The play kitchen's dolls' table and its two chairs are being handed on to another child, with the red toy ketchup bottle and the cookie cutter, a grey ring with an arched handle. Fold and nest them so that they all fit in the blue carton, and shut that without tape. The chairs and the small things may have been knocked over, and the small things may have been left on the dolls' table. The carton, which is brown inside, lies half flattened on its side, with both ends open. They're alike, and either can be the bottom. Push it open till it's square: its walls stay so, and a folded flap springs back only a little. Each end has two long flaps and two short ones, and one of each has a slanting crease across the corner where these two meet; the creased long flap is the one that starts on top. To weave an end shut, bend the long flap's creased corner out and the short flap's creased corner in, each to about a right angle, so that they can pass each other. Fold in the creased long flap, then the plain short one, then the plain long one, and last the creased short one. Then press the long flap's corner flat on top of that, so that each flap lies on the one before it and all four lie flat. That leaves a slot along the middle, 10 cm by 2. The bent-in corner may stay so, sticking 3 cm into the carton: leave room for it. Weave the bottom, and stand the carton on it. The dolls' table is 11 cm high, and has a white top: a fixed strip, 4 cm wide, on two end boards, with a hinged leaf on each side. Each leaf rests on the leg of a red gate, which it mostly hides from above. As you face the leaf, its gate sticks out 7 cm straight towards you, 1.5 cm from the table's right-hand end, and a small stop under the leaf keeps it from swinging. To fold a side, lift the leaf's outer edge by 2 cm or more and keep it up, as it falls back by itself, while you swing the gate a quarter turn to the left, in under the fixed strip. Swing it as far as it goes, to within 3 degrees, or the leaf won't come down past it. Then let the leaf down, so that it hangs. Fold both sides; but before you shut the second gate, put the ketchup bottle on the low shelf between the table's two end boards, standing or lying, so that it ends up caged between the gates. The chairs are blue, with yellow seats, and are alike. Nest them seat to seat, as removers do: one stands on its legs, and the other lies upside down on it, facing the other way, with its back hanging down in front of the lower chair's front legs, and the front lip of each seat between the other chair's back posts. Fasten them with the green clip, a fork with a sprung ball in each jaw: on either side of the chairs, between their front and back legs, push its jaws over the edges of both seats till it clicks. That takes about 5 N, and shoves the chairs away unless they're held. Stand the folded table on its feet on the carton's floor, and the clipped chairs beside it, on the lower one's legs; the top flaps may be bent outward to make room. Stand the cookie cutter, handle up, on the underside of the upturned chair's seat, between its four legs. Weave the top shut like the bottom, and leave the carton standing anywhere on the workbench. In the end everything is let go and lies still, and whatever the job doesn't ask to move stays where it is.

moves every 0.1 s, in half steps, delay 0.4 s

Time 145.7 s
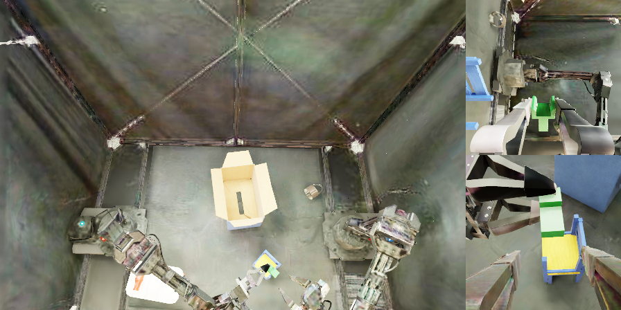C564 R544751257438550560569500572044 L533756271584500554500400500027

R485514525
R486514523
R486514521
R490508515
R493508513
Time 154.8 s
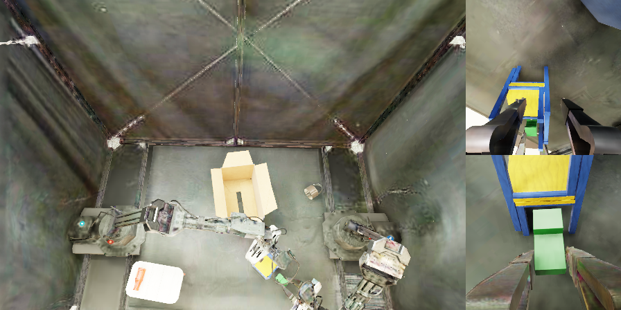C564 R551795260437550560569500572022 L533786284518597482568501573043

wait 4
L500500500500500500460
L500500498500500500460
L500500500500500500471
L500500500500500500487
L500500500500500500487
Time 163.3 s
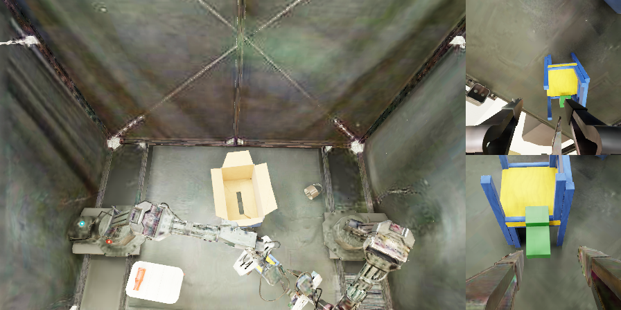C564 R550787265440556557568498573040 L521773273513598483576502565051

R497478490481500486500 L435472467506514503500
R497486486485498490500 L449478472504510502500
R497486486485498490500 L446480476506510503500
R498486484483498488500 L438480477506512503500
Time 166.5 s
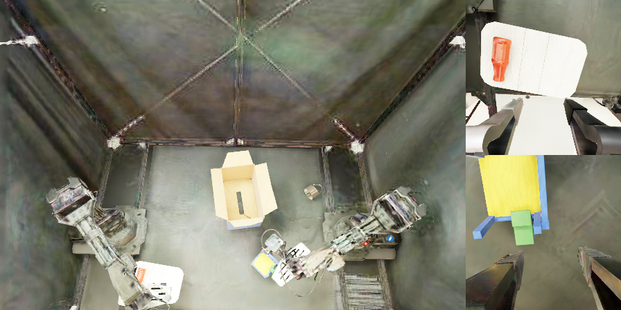C564 R547773274488598514570498571040 L436763251501600503600499503051

R488502481488496495500 L466518533510510501500
R488502483490498495500 L471516529510508501500
R488500481490498497500 L477516526510506501500
R490502481492498497500 L481514524510506501500
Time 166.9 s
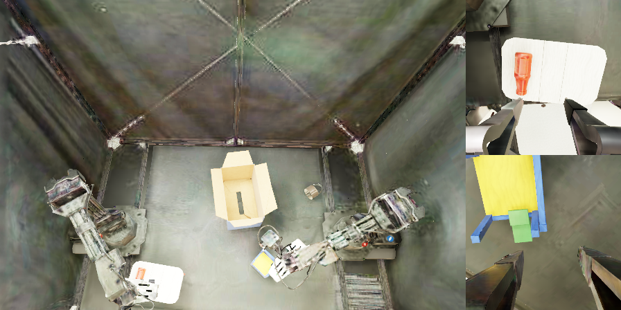C564 R547773275495600508571498570040 L427765255501600506600499493051

R488502481492498499500 L486512521508504501500
R490502481494496499500 L486512521508504503500
R488500481494496499500 L488514521508504503500
R488500481494496497500 L486514521508504501500
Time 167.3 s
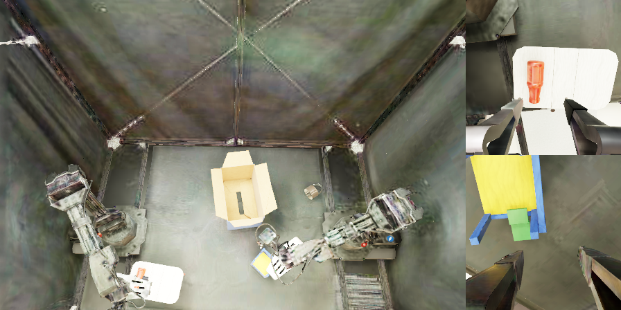C564 R547773276499600504571498570040 L422766258502600508599499488051

R488500481494498499500 L490514517508504501500
R488500479494496501500 L495512514508502501500
R492500483 L501510512508500501500
R495500489 L501510510508500503500
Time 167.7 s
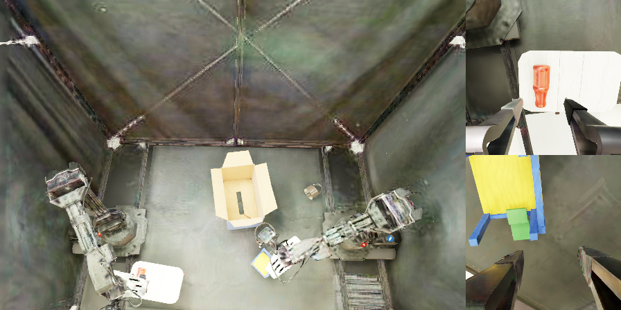C564 R546774276501600502571498570040 L419766260502600509599499485051

R499498492 L501508510508500503500
R501500494 L501510510508500503500
L501508508
L501506506
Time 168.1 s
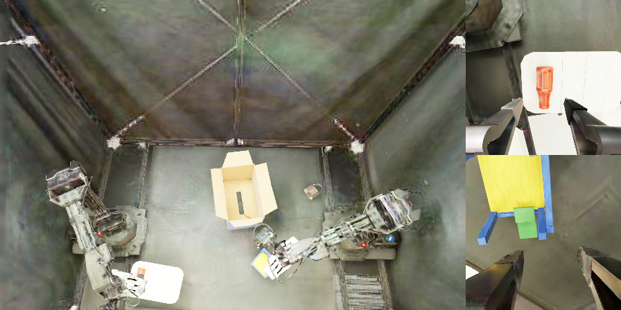C564 R545774274501600500571499570040 L418766260503600509599499484051

L502504504
hold
hold
hold
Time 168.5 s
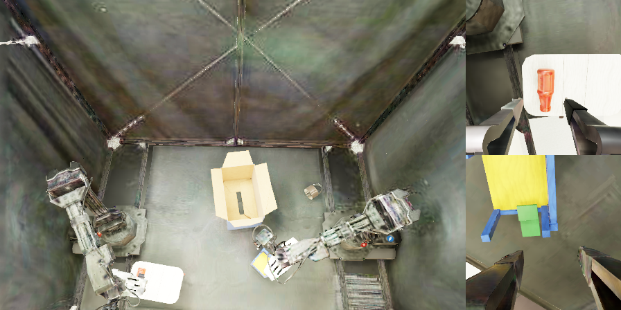C564 R545774274501600500570500571040 L418767261502599512599500484051

hold
hold
R498520504500498500500 L500520502
R495534508502496500500 L502538504
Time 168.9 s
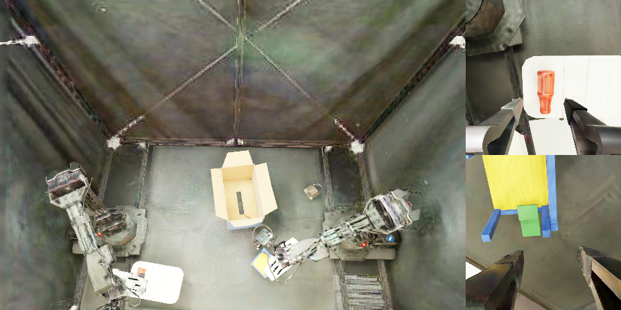C564 R545774274501600500570500571040 L418768261501599513599501484051

R497534510 L502536502
R503534510 L502532502
R505534511 L500530502
R507534511 L500530502
R507524511 L502520502
R505520509 L502516502
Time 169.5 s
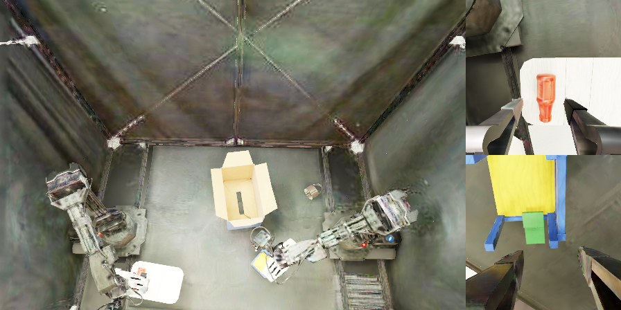C564 R543777273499600500569501573040 L418773262501599513599501484051

R505520509 L502514500
R507524511 L500518500
R507524509 L500518502
R507522509 L500518502
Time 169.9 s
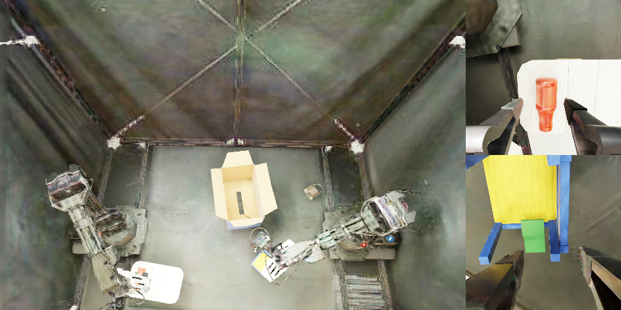C564 R543781273499600500568501573040 L418777263501599513599501484051

R507518511 L500514502
R507512511 L500508500
R509510509
R507508509
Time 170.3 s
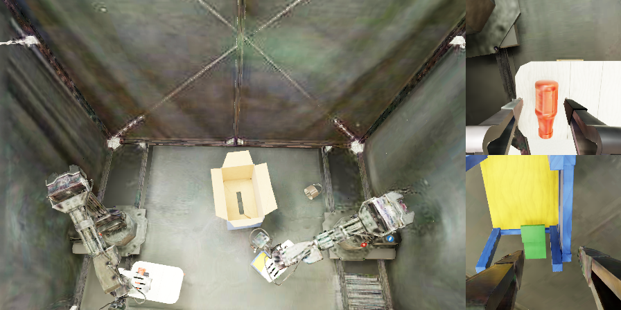C564 R543784273499600500568501573040 L418780263501599513599501484051

R507506511
R507508511
R505506509
R503502506
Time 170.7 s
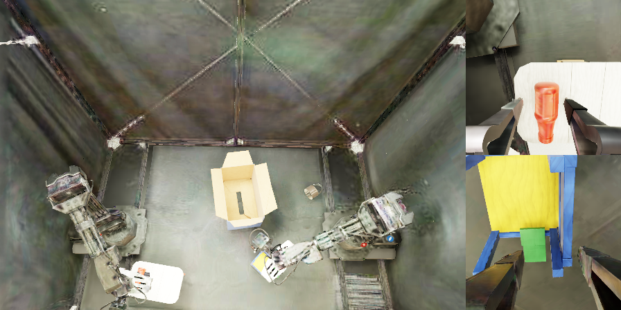C564 R543785273499600500568501573040 L419781263501599513599501484051

R500500502
hold
hold
R500500500500498500460 L500500498498500500460
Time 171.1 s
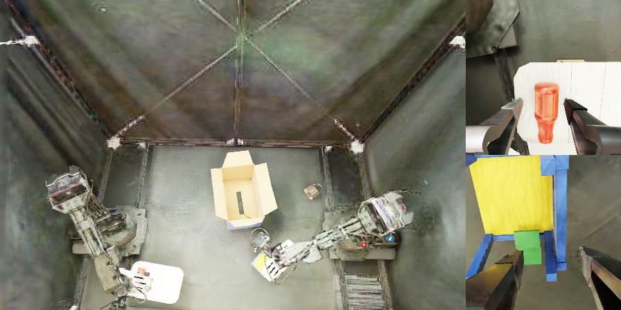C564 R544786274500600500569500573040 L419782263502599513599500484051

R500500500500498500460 L500500498498500500460
R502500500500500500475 L500498498500500500462
R500500500500500500487 L500498500500500500473
R500500500500500500487 L502498500500500500473
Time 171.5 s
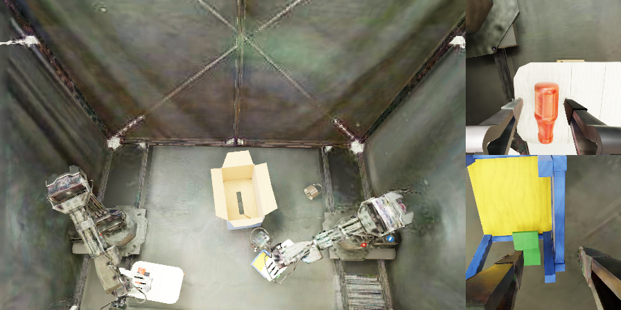C564 R544786274500600500569499573033 L419782263502599513599500484045

R500498502500500500487 L500498498498500500473
R500500500
hold
hold
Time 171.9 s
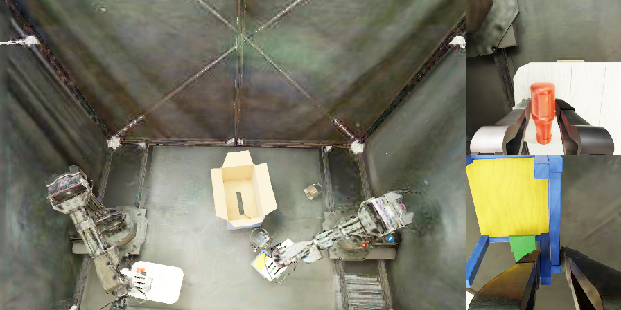C564 R544786274500600501568499573014 L419782263502599512599500484027

hold
R500468498 L500476500
R500438498500498500490 L500454500
R496398498498490502490 L502424502
R492374497497482506490 L501408506
R492362495497478506490 L501398510
R492362495498478504490 L501394510
R492374497498480504490 L501430506
R494388501497482506490 L502466502
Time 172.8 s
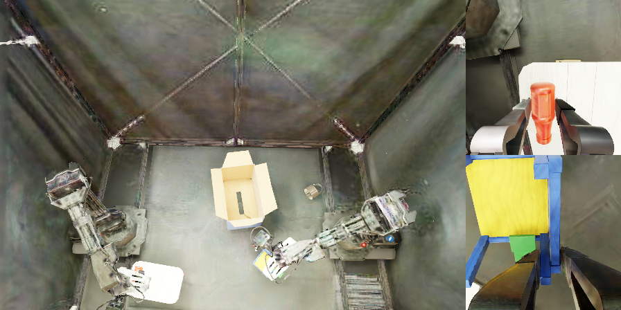C564 R545777275503600501565497576014 L418773264502599512599500484027

R494400501497484506490 L500490498
R489402511497484506490 L502494496
R486404519497480506490 L502494496
R485410525498480504490 L502494496
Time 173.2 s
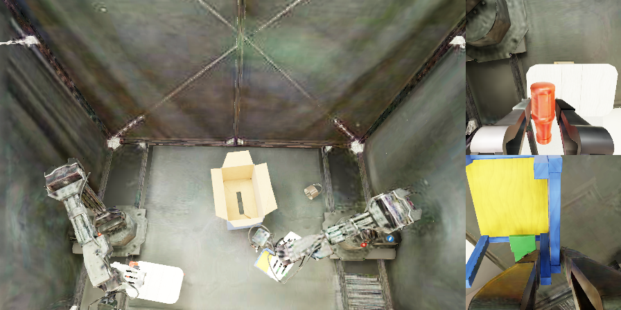C564 R545756275503600502554497584014 L418759266502599512599500484027

R478424536498480502490
R473434547498478502490
R470440551498480504490
R466454559498480504490
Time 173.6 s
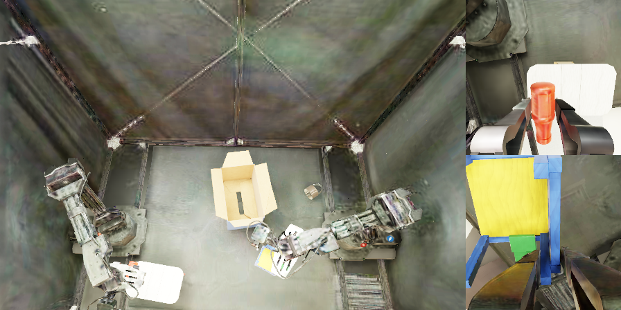C564 R543741277502600501544498590014 L419758266502599512599500484027

R463466566498480504490
R463476568498482502490
R462480570500484502490
R460486570500482504490
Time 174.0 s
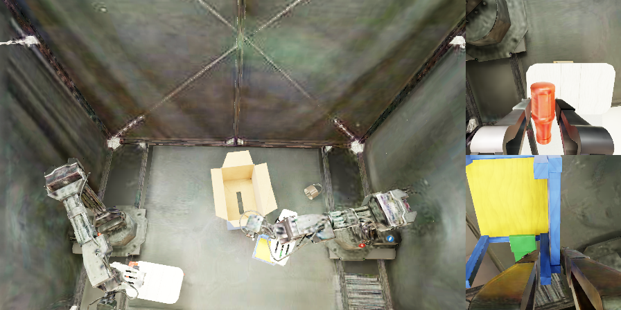C564 R539731286502600501531499595014 L419758266502599512599500484027

R463490568500482504490
R462492570498484504490
R462492572498484504490
R464492571500484504490
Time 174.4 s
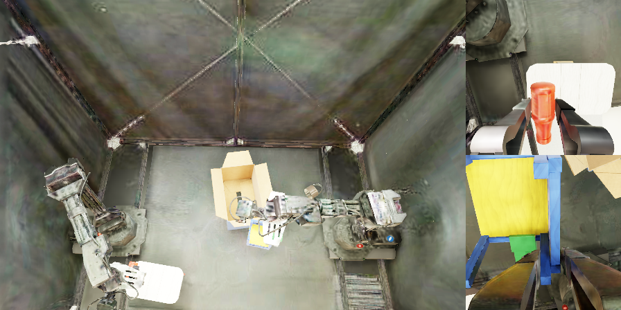C564 R533728298503600501518499598014 L419758266502599512599500484027

R462492570500484504490
R462492570500484504490
R462492572500484504490
R469506561500486504490
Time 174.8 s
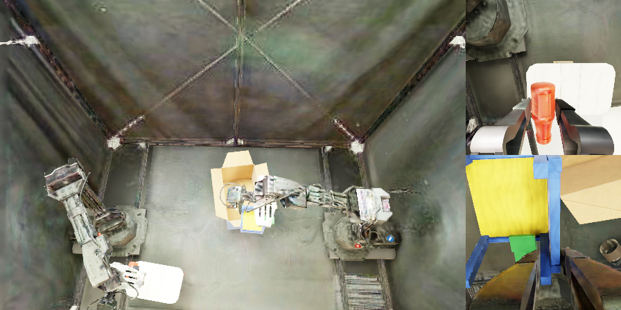C564 R526728312503600501507499600014 L419758266502599512599500484027

R477520548500486504490
R480524534500488504490
R486514519500492504490
R493518507
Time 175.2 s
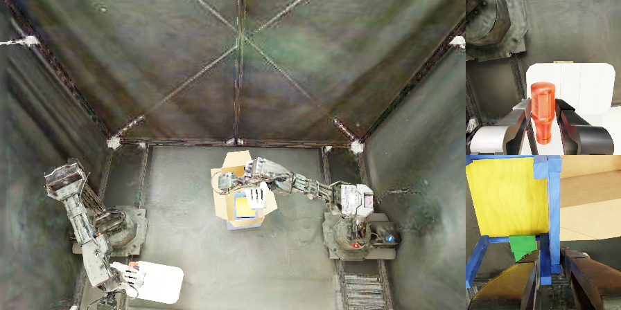C564 R520729324503600500496500600014 L419758266502599512599500484027

R498518500500496504490
R500518498
R502506496499498506490
R504496496501498506490
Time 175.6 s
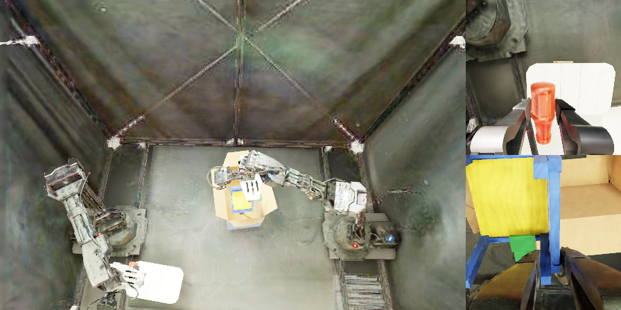C564 R517733331503600501490500599014 L419758266502599512599500484027

R504492498501498506490
R504494496499498506490
R505494494499498508490
R504488496501498508490
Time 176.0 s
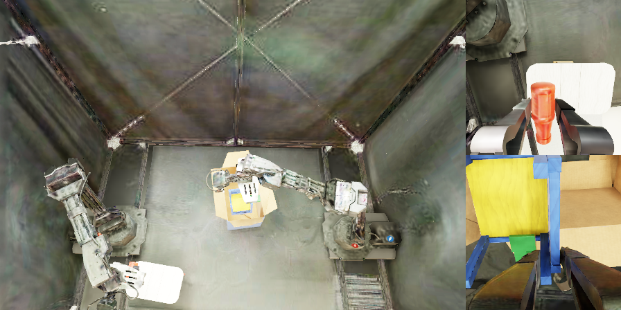C564 R516740331504600500488500599014 L419758266502599512599500484027

R504482496501498508490
R504478496501500506490
R504478496499500506490
R504478496499500506490
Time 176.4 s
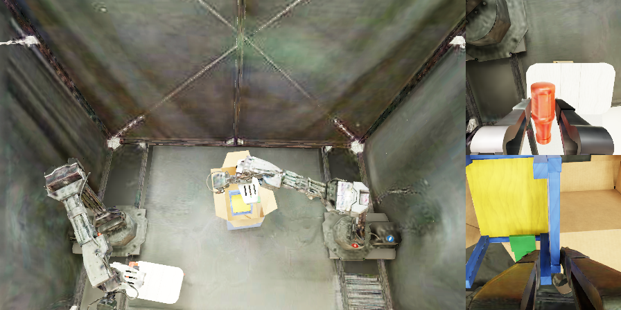C564 R517743331504600500487500599014 L419758266502599512599500484027

R503478494499500506490
R502482496
R500486498
R498492498
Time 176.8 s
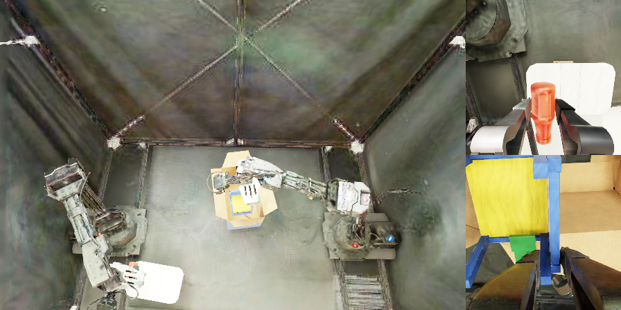C564 R517743331504600500487500599014 L419758266502599512599500484027

R498494498
R498494500
R498494500
R500498502
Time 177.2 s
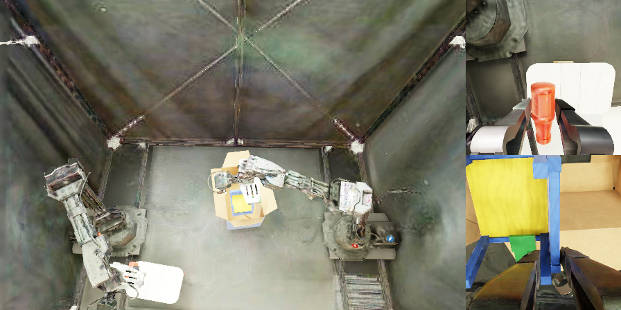C564 R517741331503600500487500599014 L419758266502599512599500484027

hold
hold
hold
hold
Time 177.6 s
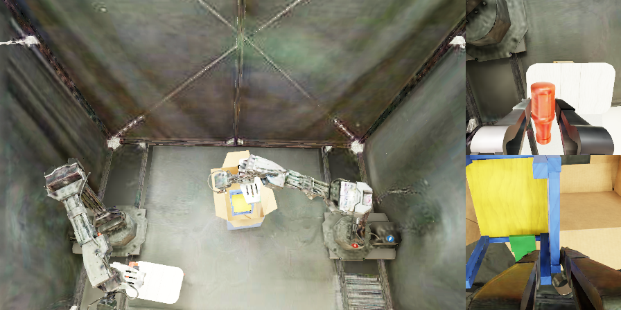C564 R517740331502600500487500599014 L419758266502599512599500484027

R496526502498500502490
R494552501496498504490
R496576502
R500586500
R504590498
R504588496
R504588498
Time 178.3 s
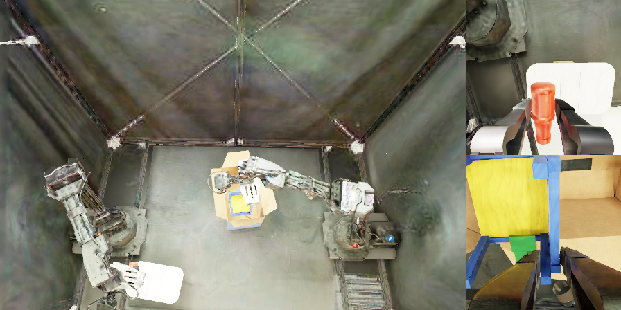C564 R516745331499600499486501599014 L419758266502599512599500484027

R504588496
R504588498
R504582496
R504568496
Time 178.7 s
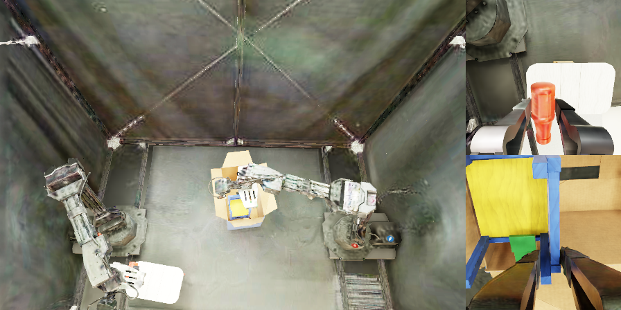C564 R516759331499600499486501599014 L419758266502599512599500484027

R504564496
R506564497499500494490
R509562495499498494490
R506548497499500494490
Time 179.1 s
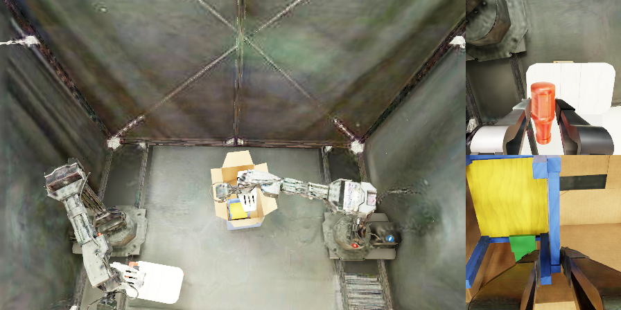C564 R515770331497600499486500599014 L419758266502599512599500484027

R508546497497500492490
R509542495497498494490
R508542497499498494490
R508540497499500494490
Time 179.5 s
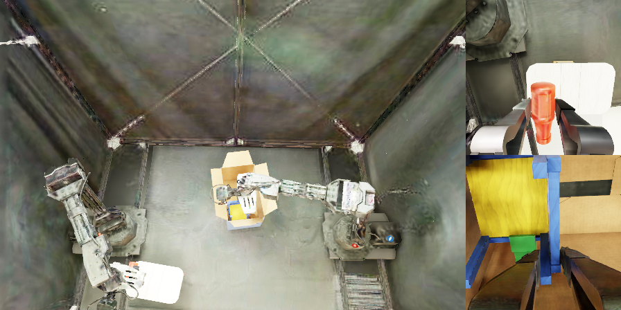C564 R515776331497600499486500599014 L419758266502599512599500484027

R508542497499500494490
R508542497499498494490
R509538495499498494490
R508532497499500492490
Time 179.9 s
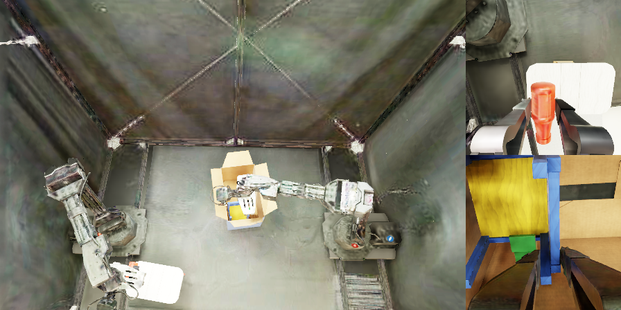C564 R515779331497600499486500599014 L419758266502599512599500484027

R509528495499500492490
R509524495499498494490
R509522495499498494490
R508522497499498494490
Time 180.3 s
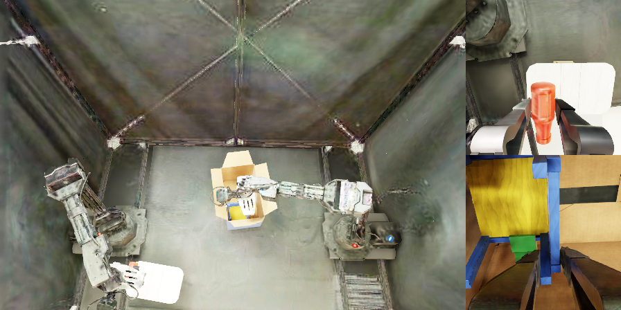C564 R515782331496600499486500599014 L419758266502599512599500484027

R508518497499500494490
R504510496
R502506498
R502502498
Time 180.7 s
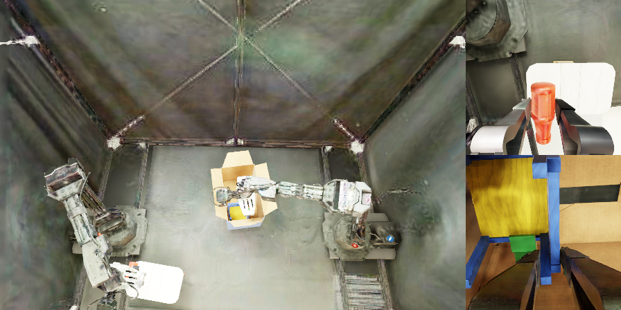C564 R515783331498600499487500599014 L419758266502599512599500484027

R502502498
R504504498
R500504498
hold
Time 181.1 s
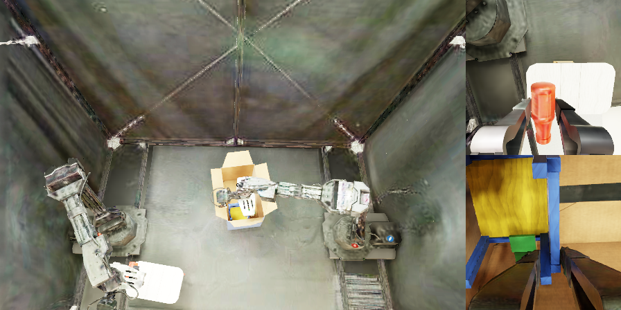C564 R516785331499600499487501599014 L419758266502599512599500484027

hold
R500502498500498500527
R500502498500498500527
R498498498500500500521
R498496500
R496496500
R496496500
R496496500
R498480502
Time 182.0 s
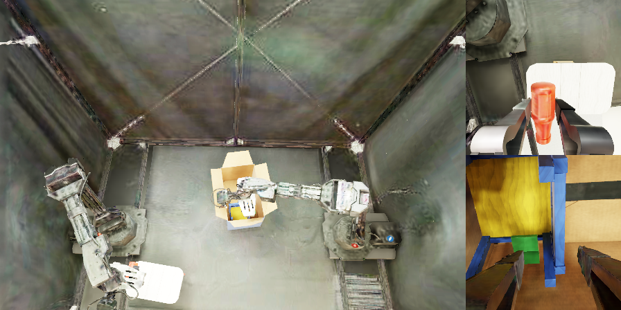C564 R517786331500600499486501599039 L419758266502599512599500484027

R498462504
R496438504
R496420504
R496398504501500506500
R496386504
R487380493501502510500
